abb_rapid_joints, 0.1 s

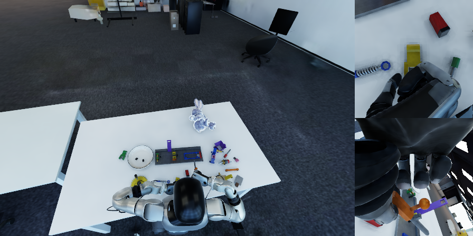R joints 5 -49 -22 -52 -72 -65 3, 206 -92 109, 71 5 -70, 5 -100 -3, 15, tips 8 -82 133, 7 -110 131, 13 -77 86, 27 -80 86, 39 -82 70. L joints -26 71 -57 -48 90 -23 3, 164 35 35, 47 -16 -87, -32 -95 1, 44, tips 6 65 137, 2 122 135, 10 78 85, 25 81 82, 38 84 71. Camera -129 50 1011, 66 -4 -75, -4 -100 2
T_ROB_R: MoveAbsJ [4.6,-48.6,-22.3,-51.9,-71.9,-64.7,3.4], vmax, fine, tool0;
T_ROB_R: g_MoveTo 15.1;
T_ROB_R: Set_thumb [7.5,-82.3,132.6];
T_ROB_R: Set_index [6.6,-110.0,131.1];
T_ROB_R: Set_middle [12.9,-76.6,86.3];
T_ROB_R: Set_ring [27.5,-79.5,86.3];
T_ROB_R: Set_little [39.4,-82.3,70.1];
T_ROB_L: MoveAbsJ [-26.1,70.7,-56.6,-47.8,90.5,-22.9,3.2], vmax, fine, tool0;
T_ROB_L: g_MoveTo 43.5;
T_ROB_L: Set_thumb [5.8,65.2,136.6];
T_ROB_L: Set_index [1.9,121.9,134.6];
T_ROB_L: Set_middle [10.2,78.0,85.5];
T_ROB_L: Set_ring [24.6,80.7,81.6];
T_ROB_L: Set_little [38.2,84.0,70.8];

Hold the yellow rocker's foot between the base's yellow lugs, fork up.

T_ROB_R: g_MoveTo 0.0;
T_ROB_R: Set_thumb [7.5,-82.1,132.7];
T_ROB_L: MoveAbsJ [-26.1,69.1,-57.0,-46.1,91.5,-23.2,3.5], vmax, fine, tool0;
T_ROB_L: g_MoveTo 48.7;
T_ROB_L: Set_thumb [5.9,65.6,136.5];
T_ROB_L: Set_index [2.0,121.4,134.5];
